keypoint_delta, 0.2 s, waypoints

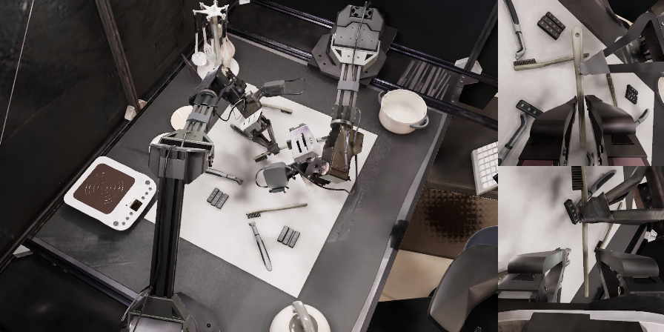R 107 908 669, -29 63 72, -34 -77 54, 28. L 65 920 675, 59 66 -46, -6 -54 -84, 8. Camera 989, 0 83 56, 100 0 0

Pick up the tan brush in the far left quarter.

R500500500491478515509522485 L500500500500505506499496493
